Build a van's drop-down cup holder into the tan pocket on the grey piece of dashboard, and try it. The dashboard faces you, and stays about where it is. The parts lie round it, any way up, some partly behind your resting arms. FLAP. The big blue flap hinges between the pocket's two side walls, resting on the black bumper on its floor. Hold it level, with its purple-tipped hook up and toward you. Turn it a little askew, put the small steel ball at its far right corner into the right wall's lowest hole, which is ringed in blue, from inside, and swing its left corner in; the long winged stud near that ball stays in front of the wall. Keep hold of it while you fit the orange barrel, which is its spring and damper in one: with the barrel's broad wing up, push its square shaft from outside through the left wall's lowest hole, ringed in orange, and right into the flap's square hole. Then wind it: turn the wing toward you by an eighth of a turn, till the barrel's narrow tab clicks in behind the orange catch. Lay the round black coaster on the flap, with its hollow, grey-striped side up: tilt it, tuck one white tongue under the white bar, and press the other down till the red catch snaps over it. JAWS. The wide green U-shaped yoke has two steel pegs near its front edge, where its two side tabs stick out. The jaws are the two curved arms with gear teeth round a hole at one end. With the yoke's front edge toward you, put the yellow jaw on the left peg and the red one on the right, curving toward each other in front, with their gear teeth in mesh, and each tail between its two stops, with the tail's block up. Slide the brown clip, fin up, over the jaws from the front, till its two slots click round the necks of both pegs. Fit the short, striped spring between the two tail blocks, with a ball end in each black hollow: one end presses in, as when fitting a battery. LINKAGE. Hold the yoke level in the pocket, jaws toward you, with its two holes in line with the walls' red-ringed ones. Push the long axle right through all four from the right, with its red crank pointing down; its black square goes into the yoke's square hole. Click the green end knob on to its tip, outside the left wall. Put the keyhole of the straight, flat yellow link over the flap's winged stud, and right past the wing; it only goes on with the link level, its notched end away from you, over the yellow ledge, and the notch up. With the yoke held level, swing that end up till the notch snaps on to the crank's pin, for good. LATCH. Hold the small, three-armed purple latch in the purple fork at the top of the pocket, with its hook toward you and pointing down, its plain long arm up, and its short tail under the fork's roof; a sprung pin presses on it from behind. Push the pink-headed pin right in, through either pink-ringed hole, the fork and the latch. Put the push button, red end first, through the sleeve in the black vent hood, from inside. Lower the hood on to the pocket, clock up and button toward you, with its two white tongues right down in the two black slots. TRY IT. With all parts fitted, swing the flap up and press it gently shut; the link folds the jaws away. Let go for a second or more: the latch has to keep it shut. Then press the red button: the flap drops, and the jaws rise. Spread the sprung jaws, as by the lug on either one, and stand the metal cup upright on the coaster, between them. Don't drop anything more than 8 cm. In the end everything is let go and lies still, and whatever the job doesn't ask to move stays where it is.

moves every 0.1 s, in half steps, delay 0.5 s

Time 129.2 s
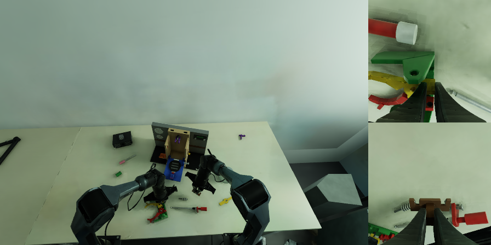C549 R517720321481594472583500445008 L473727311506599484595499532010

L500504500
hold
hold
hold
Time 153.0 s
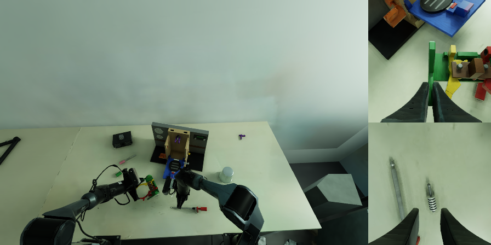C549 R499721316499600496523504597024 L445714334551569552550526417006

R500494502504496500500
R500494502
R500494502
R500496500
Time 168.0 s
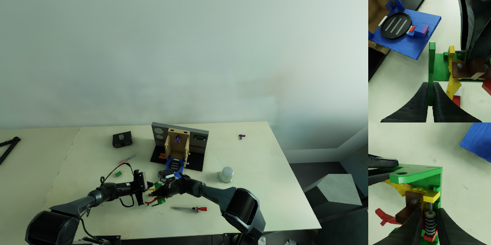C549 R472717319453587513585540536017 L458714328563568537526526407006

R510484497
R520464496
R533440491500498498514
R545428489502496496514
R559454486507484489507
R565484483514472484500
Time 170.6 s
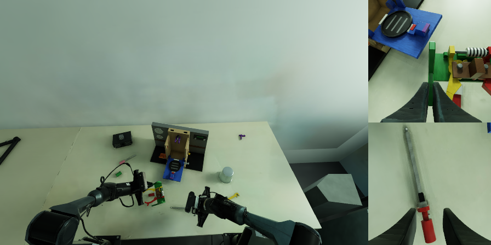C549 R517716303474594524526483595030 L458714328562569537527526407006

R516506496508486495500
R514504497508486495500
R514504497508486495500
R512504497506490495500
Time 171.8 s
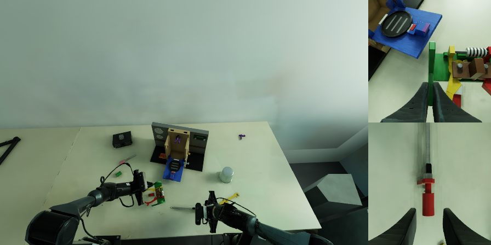C549 R526718300476593530504471595030 L458714328562569537527526407006

R491548511508500497500 L501474550514478501495
R489556513506500497500 L501462568518470500495
R491540509 L500468554514476501495
R491530507 L499464552512474499495
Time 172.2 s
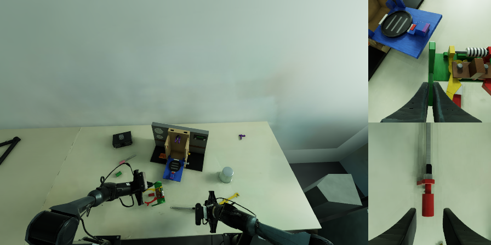C549 R526718300476592530503470595030 L458714328562569537527526407006

R493528507 L499460552512470499495
R496524504 L501456550510464499495
R498516502 L501454544508462497495
R502510500 L505462528500464496495
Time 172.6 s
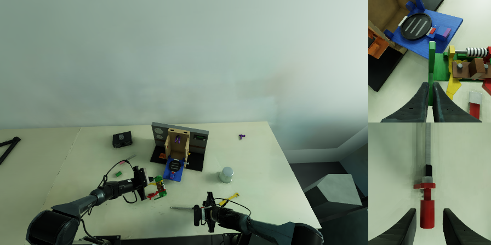C549 R525726303477591535501464593030 L458710337556566550539533414006

R504508500 L508468515493468495495
R504508500 L516476500487472491495
R506508499 L521482490483474490495
R504506500498502498470 L526488481479476488495
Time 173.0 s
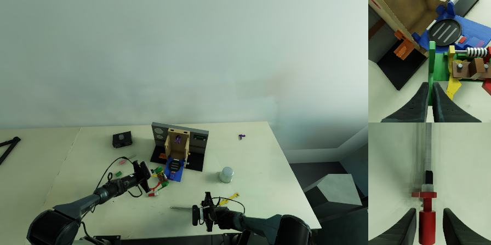C549 R523728304475590535501464593030 L458706345545564562553537423006

R504504500500502498470 L530492479477476488495
R502502500498504500484 L532496479474474487495
R502502500496504500484 L532502481474474487495
R502482500498500498484 L529510487477472488495
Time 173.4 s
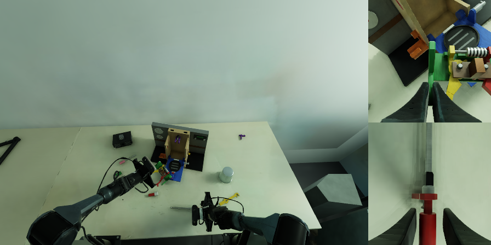C549 R523729304476591535501464593030 L460703347536567565565532431006

R502464500502498498490 L525514493479470490495
R500440500 L521512506485464491495
R496428504 L516510514491466493495
R492440503 L510504515498474496495
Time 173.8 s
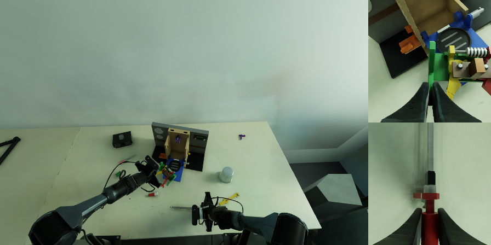C549 R523729304476591534502465594017 L465703344531574559577518438006

R490462501 L510500521501472494495
R492476503 L513496527505468493495
R490482505 L510494521506476495495
R488482505503500506490 L510490521508478495495
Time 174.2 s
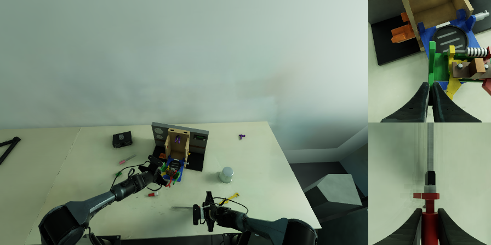C549 R525725303478592534501466594017 L468706343525579556587508451006

R488482505503500506490 L510490521509482493495
R488482505503500506490 L510490521509480493495
R490486505 L510488519509484493495
R494492503 L507488513508488497495
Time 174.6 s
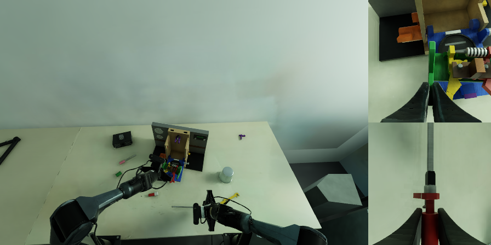C549 R525720303479592533500466594017 L470707347516578560595504469006

R498498502 L505488514508490497495
L505488514510490497495
L508488515510490495495
L505488512508492497495
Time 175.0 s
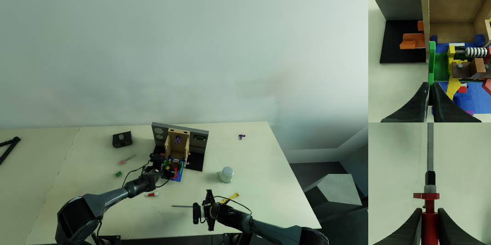C549 R524719303478591534501466594017 L472707350513576564598502478006

L503490506506496499495
L500490502
L498492502
L498492502
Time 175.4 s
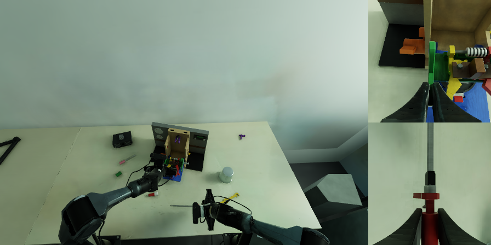C549 R524718303477591534500465594017 L473706352511573568599499485006

L498492502
L498494502
L500494502
L500494500
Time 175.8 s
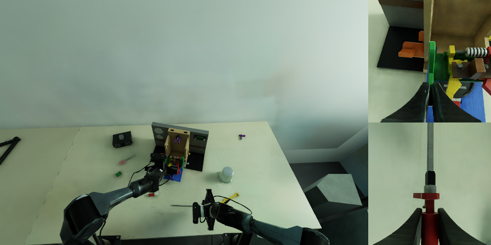C549 R524718303477591534501465594017 L474706353511572569599497487006

L500496500
hold
hold
L500498504
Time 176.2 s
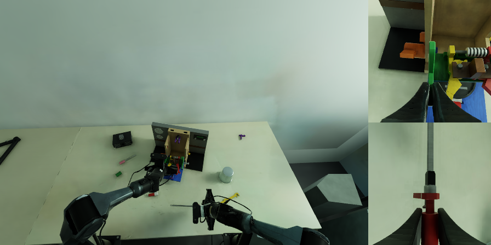C549 R524718303477591534501465594017 L474705353510571569599499487006

L503496510
L504496520
L503498528
R508494515500502502490 L503506526
R515490531 L504510520
R521482552500502504490 L504510516
R523474566503502506490 L502508518
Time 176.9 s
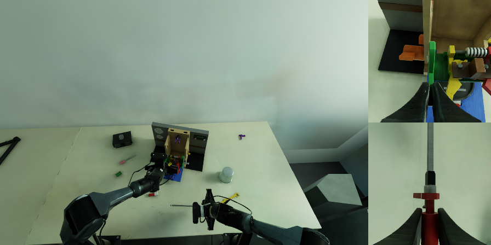C549 R524718303477591534501465594017 L474704354511570570599498487006

R526472576503502508490 L498506522498498496495
R528476576501500508490 L497504526497500494495
R528478576499500506490 L493504531497500494495
R530478573499500506490 L493504533499502492495
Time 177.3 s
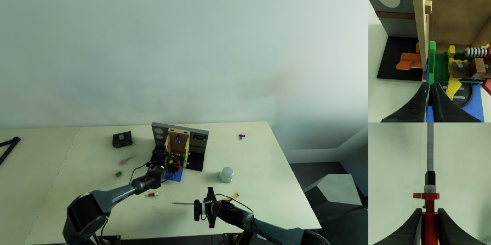C549 R527717308477591534504466594017 L476704357511570570599501484006

R521486548 L493504531499498492495
R521486548496500504490 L496504535499496490495
R524486554494502505490 L496504541497494490495
R529482565495502507490 L499502546497492490495
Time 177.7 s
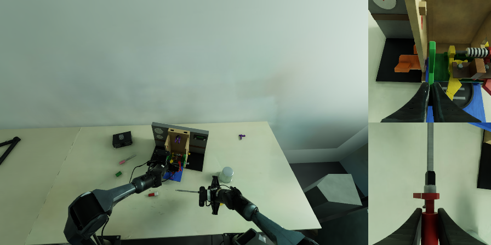C549 R531713320473589537507464593017 L476704358512571570598503481006

R519488548494500505490 L498500542499490488495
R519488548495500507490 L500498542499490486494
R522486554495502507490 L502498542498490484494
R527482566495502507490 L505498546500488484494
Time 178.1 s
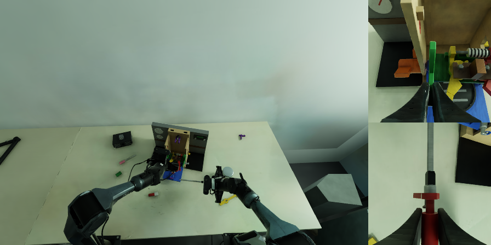C549 R536709332471588538511464592017 L476704360514571569597505475006

R519486548497500506490 L506496542500488482493
R517488545495500507490 L506496536500486480493
R514488543495500507490 L507494531500488480492
R517488545495500507490 L507494531500486480492
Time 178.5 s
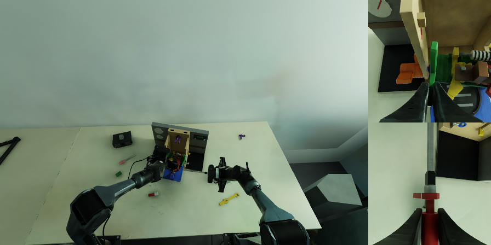C549 R541706343470587539514464592017 L475705362513572568596507474007

R514490537495500507490 L507494531500486480492
R509492529495500507490 L507496529500486480492
R504496518494500505490 L507496529500486480492
R495498515494500505490 L507494529500486478492
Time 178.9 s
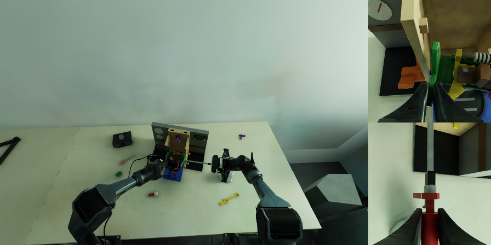C549 R545703353469586540516463592017 L475705364513572568596508474009

R491500511494498505490 L507494529500486478492
R491500511494498505490 L507494529500486478492
R489500511494500505490 L507494529500486478492
R489498511494500505490 L509494527500488478492
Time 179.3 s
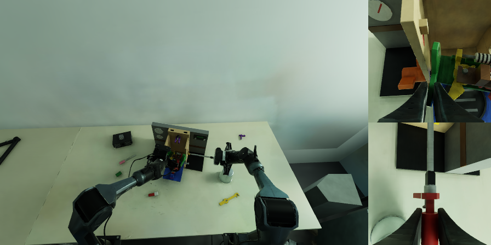C549 R548701360467585541518464591017 L475705364512572568596509474009

R488500505494500505490 L509494527500488478492
R486502499494500503490 L507494529500486480492
R483504496494498503490 L507494527500486480492
R485504495494498503490 L507494527500488478492
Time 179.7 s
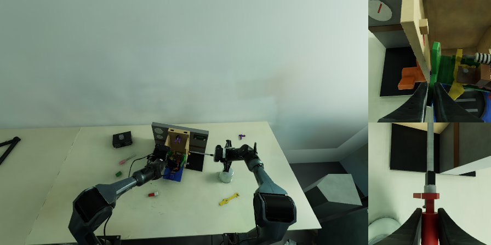C549 R548700363467585540518464591017 L475705364512572568596509474009

R485506493494498503490 L507494527500486478492
R487506493 L509494527500486478492
R489506493 L509494527500486478492
R489506491494496503490 L507494527500486478492
